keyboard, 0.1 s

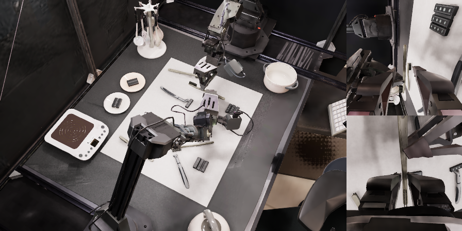R 110 911 741, -12 95 -30, -56 -31 -77, 8. L 137 915 706, 22 33 92, -9 95 -31, 28. Camera 989, 0 83 56, 100 0 0

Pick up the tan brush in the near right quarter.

R> r1 x8 L> x1
